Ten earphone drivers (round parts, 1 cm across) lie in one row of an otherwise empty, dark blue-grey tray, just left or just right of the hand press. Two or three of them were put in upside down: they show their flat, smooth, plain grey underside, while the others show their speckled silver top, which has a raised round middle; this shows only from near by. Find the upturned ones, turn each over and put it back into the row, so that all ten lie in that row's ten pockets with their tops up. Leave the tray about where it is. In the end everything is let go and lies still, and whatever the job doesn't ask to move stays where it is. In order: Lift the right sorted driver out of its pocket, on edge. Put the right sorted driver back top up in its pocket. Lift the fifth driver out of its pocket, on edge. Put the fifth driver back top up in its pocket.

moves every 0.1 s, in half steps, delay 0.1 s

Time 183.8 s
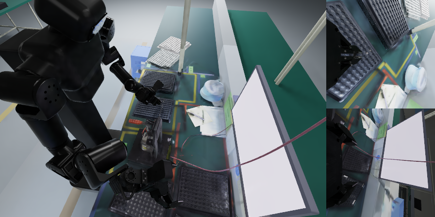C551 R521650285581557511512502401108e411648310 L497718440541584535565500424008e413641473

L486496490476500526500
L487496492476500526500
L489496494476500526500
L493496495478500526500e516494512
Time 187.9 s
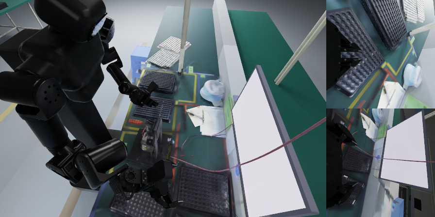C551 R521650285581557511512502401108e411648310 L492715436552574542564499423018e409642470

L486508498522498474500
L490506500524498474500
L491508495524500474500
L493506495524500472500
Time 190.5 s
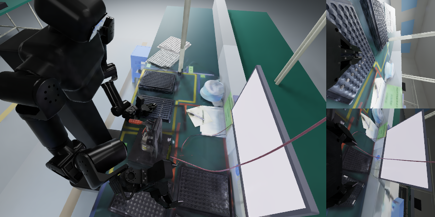C551 R521650285581557511512502401108e411648310 L489719435572530562565500424008e410649443

L505478503481500519500
L507482503476500524500e481484572
L515486508476502526500
L520490509478502526500
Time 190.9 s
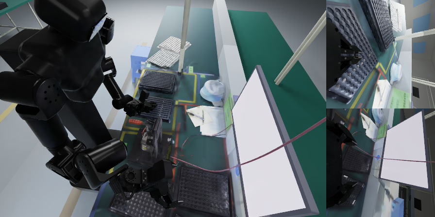C551 R521650285581557511512502401108e411648310 L490718436565551557566500424008e406646455

L529492514476500524500
L533492517476500524500
L536490520478500524500e512488538
L540490522478502524500e517490532
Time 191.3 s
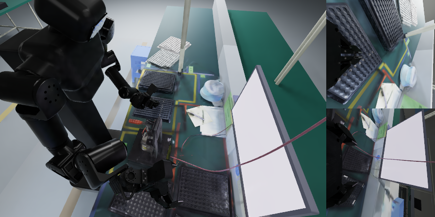C551 R521650285581557511512502401108e411648310 L495718439552572546565501424008e409644466

L536492524478500524500
L534492525481500521500
L525492516488500512500
L520494513488500512500
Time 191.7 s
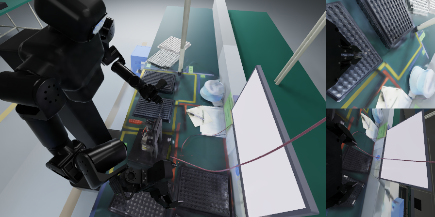C551 R521650285581557511512502401108e411648310 L500718442538586533565500424008e413642472

L513502508486500516500
L521496517488498514500
L512498512493500509500
L510504511493500509500
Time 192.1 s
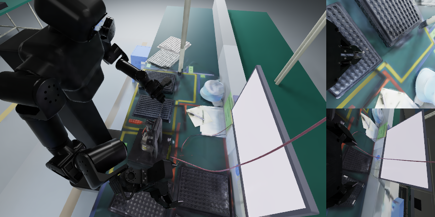C551 R521650285581557511512502401108e411648310 L503718443529593524565499424008e418641474

L503512504490500514500e516502497
L508512511488500516500e520502499
L505508507492500511500
L506502509
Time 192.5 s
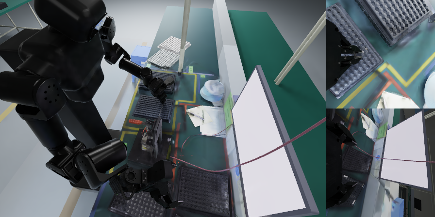C551 R521650285581557511512502401108e411648310 L504720444519597516565499424008e421641475

hold
hold
hold
L500502502
L502504500
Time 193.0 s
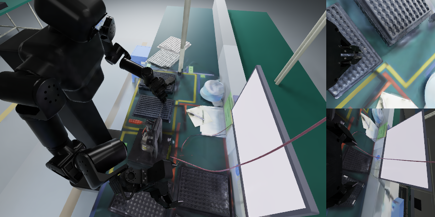C551 R521650285581557511512502401108e411648310 L504721444519597516565500424008e422641475

L502504500
L502506498
L499504496
L499502496
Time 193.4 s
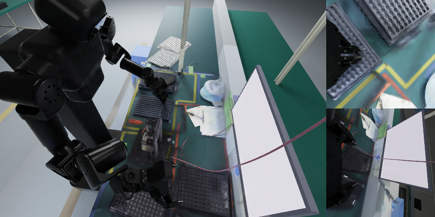C551 R521650285581557511512502401108e411648310 L504721445519597516565500424008e422641475

hold
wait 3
L500500498500500500511
L500500498500500500511
L500500500500500500507
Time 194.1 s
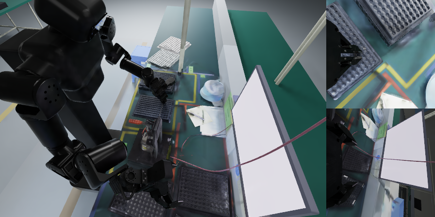C551 R521650285581557511512502401108e411648310 L504721444519597516565500424014e422642474

hold
hold
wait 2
L500488500
L500476500
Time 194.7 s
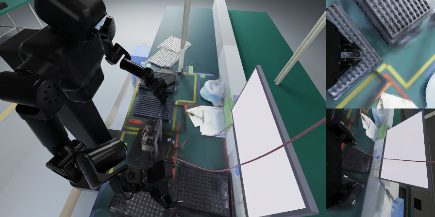C551 R521650285581557511512502401108e411648310 L504721444519597516565500424018e422642474

L491470479503500495540
L479470459507500493540
L471474444505500493540
L474478454503500493540
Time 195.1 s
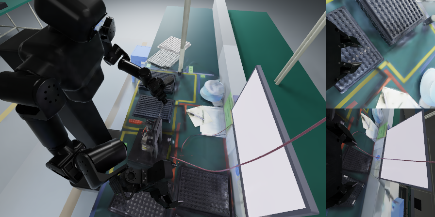C551 R521650285581557511512502401108e411648310 L502715440522595520565501424054e419642473

L480484465503500495540
L487492480502500498534
L489492482502500498519
L489490484502500498508
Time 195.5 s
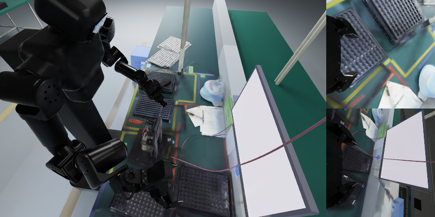C551 R521650285581557511512502401108e411648310 L499712434525594522565500424103e416643470

L489492480502502498500
L491492485
L491494485502500498500
L492494487e483506481
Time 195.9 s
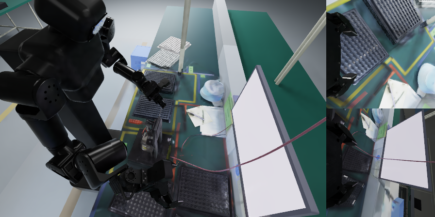C551 R521650285581557511512502401108e411648310 L498711431527593524565500424108e415644468

L490494486e482506479
L492494489500498498500
L497496496
L497500496
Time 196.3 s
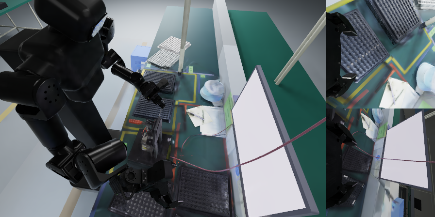C551 R521650285581557511512502401108e411648310 L497710429529593525565500424108e412645466

hold
hold
hold
hold
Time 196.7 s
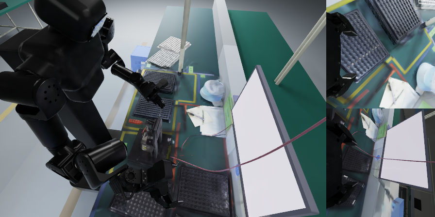C551 R521650285581557511512502401108e411648310 L496710429529593525565500424108e412645465

hold
hold
hold
hold
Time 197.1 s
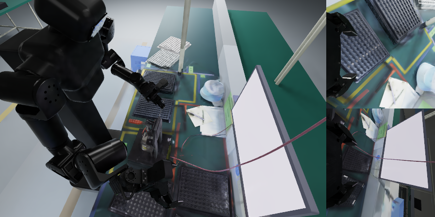C551 R521650285581557511512502401108e411648310 L496710429529593524565500424108e412645465

hold
hold
hold
hold
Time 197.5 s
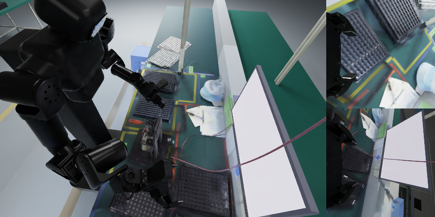C551 R521650285581557511512502401108e411648310 L496710429529593524565500424108e412645465

done
